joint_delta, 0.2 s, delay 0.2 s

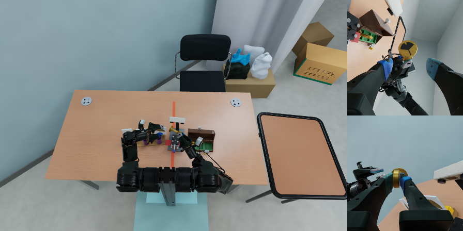R joints 10 30 -53 73 58 36 51, 305 -54 258, 74 53 42, 65 -39 -65, 8. L joints -11 -9 -10 95 -82 30 80, 317 52 275, 39 -88 -28, 27 -19 94, 51. Camera -179 -37 1311, 50 2 -87, 1 -100 -1

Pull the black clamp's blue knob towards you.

R507579494589546400354492 L598518525546559317420485
